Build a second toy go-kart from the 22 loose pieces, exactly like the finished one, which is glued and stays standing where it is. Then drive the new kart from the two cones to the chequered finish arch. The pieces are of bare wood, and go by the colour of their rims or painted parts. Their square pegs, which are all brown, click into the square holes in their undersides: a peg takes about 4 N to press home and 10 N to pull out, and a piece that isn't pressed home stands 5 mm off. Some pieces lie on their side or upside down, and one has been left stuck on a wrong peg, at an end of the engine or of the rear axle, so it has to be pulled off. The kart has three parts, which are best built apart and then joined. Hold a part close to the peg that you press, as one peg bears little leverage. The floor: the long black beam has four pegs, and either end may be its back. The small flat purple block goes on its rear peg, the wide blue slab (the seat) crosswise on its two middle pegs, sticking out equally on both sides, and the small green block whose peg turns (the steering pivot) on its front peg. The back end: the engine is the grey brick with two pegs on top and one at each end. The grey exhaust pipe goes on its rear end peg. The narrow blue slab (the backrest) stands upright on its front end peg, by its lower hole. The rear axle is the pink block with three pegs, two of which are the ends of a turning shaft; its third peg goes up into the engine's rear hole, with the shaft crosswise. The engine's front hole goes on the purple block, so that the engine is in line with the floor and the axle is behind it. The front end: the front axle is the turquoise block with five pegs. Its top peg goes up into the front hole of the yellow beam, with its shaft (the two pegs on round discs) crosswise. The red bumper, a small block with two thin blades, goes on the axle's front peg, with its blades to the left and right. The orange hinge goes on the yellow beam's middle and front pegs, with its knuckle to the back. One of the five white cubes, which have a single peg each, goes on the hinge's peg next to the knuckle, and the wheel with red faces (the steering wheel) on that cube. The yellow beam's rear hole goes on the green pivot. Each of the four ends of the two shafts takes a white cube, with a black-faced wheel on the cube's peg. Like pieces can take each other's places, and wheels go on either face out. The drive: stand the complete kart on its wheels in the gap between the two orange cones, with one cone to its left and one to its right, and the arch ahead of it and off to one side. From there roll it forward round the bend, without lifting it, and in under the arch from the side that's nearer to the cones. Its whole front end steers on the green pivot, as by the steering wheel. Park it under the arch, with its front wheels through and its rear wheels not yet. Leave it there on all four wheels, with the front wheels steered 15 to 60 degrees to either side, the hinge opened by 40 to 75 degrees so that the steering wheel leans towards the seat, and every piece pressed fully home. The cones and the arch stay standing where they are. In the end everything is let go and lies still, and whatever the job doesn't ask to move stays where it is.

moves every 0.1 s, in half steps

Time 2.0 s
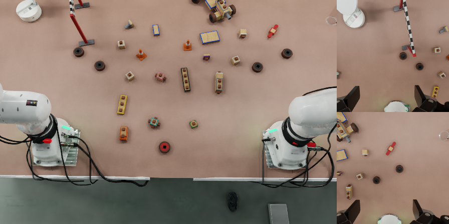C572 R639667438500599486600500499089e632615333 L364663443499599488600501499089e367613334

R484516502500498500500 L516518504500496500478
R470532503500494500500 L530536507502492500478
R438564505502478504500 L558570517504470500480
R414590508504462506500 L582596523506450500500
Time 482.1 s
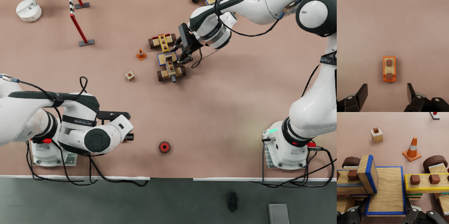C572 R502776411432571485478499597064e610646375 L446759308499597525600502495068e360616293

L496542502504496496500
L502542510
L506532506
L506522500
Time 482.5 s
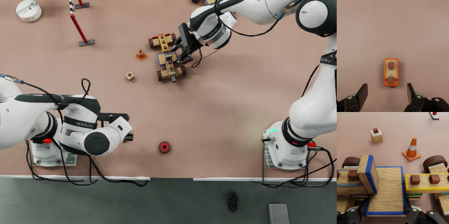C572 R502775411431571485478499598064e610646375 L445764309499596527600502496068e364616292

L506514494
L508508494
L508504496
L510504496
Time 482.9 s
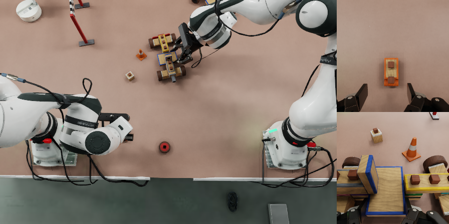C572 R502775411431571485478499598064e610646375 L445765309499596526600501497068e365616293

L506504496
L504504496
hold
hold
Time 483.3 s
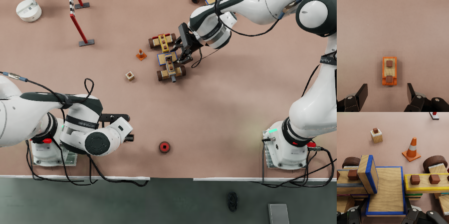C572 R502775411431571485478499598064e610646375 L446765308500597526600500497068e366615293

hold
hold
hold
hold
R498500500500500500514 L502504508486502500500
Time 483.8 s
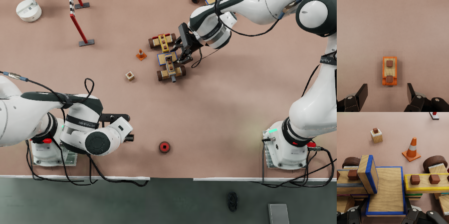C572 R502775411431571485478499598064e610646375 L446765309500597526600500497068e367615295

R498500500500500500514 L502510516470502501500
R498500500500500500514 L498516524456502501500
R498502500500500500510 L490526524448502505500
R512496498 L484532522446504505500
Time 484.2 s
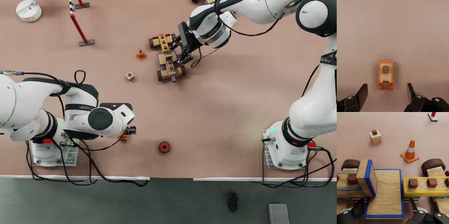C572 R502775412431571486478499598078e610645375 L448766313501600507600499498068e371613303

R522490498 L488532516446504505500
R542472501 L492528512448504503500
R560456505500500496500 L498524512448504501500
R582444505500500490500 L506528496462504499500
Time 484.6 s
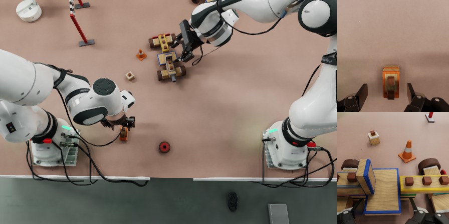C572 R504772414431571487479498598078e612643373 L445771318499598482600501498068e379613314

R598438502500498484500 L510532482476504498500
R590450494500498482500 L511528472486504500500
R598456492500498476500 L511528470492504498500
R606464492501498470500 L512526476494504496500
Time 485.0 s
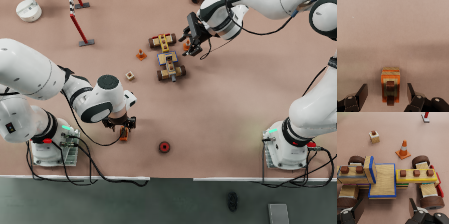C572 R514764417434574488479497598078e615635366 L445775317498597476600502497068e386614319

R606472492501498470500 L510524480496504496500
R610472496501500468500 L508520484496504496500
R614470496501500466500 L508514486
R606472496501500466500 L508508488
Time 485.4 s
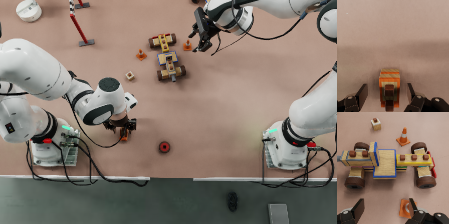C572 R526760420444582489478497597078e616628358 L445779316498597475600502497068e391615321

R608470496501500466500 L508506488
R612470496503502464500 L508504488
R606472496503502466500 L508502488
R610472498503502466500 L506502488
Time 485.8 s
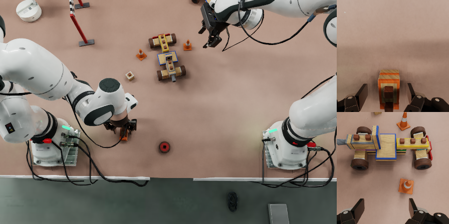C572 R538755422455589492477498597078e617623350 L446780316498597475600502497068e392616322

R612470498503502466500 L506500488
R608472498501502468500 L506500490
R610472498503502466500 L506500490
R614470500503504466500 L508500490
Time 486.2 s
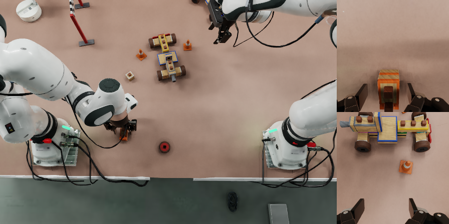C572 R551751425467594494476498597078e619620344 L446780315498597475600501497068e393616322

R606472498503504468500 L506500490
R608470500503504468500 L504500494
R612470500505504466500 L502502498
R602474500503504468500
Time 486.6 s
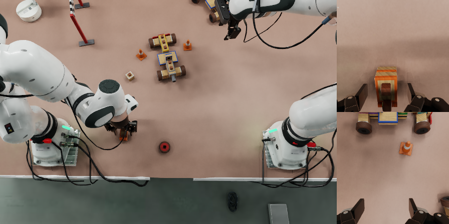C572 R563746427479598496476499597078e621618339 L446780314499597474600500495068e393616322

R604474500503504468500
R604474500503504470500
R590480500504504474500
R584480500504506478500
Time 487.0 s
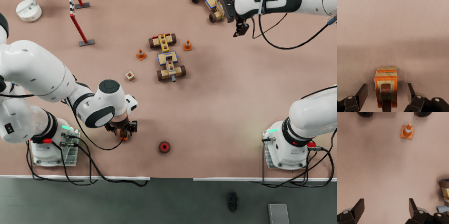C572 R572743429489599498476499597078e622617336 L446780314499597474600500495068e394616322

R580482499504506480500
R578484497502504480500
R566488495502504482500
R560490493502504484500 L500500502500500500460
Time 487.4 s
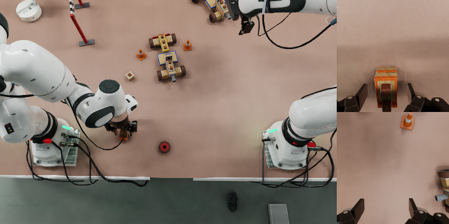C572 R578741430493600499476499597078e622616335 L446780314499597474600500495067e394616322

R556490493502506486500 L500500502500500500460
R558490493502506486500 L500500502500500500460
R560490493502506486500 L500500500500500500460
R554492493502504486500 L500500500500500500466
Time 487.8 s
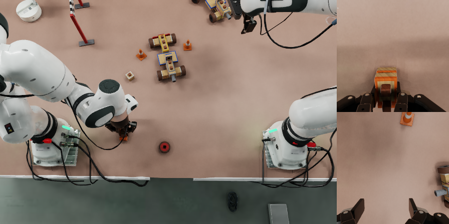C572 R580740431495600500476499597078e623616334 L446780314499597474600500496032e393616322

R554492491502504488500 L500502500500500500468
R554492491500504488500 L500504500500500500468
R554492491500504488500 L500504498500500500468
R550494491500504488500 L500504498
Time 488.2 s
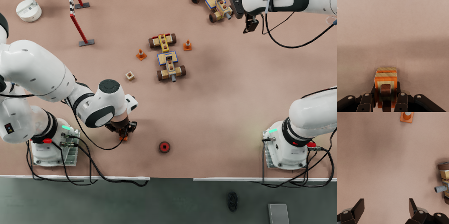C572 R582739431496600499477500597078e623616333 L446780314499597474600500496032e393616322

R544494491502502490500 L500504498
R540496491502502490500 L500504498
R540496489502502490500 L500504498
R540496489500502490500 L500504498
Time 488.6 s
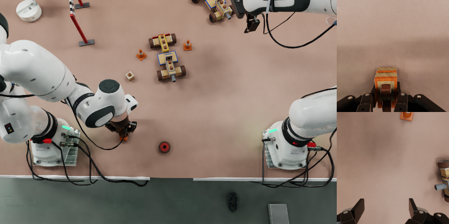C572 R584739431497600500477500597078e623616333 L446780314499597474600500496032e394616322

R534496489500502492500 L500504498
R522496494500502494500 L500504498
R510498496 L500504498
L500504498
